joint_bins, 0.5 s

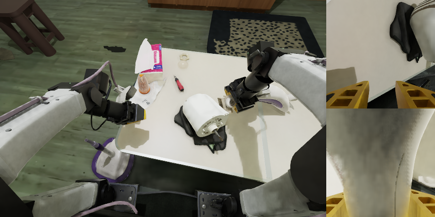R joints -5 104 79 -57 0 62, 364 -236 91, 13 1 -99, -91 -39 -12, 49. L joints 3 84 50 -49 43 -2, 261 114 107, 14 -67 -73, -2 -74 67, 27. Camera 68 3 573, 45 6 -89, 9 -100 -2

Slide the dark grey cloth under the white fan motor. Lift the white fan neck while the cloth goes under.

128 128 124 133 127 128 21 128 128 128 128 128 127 75
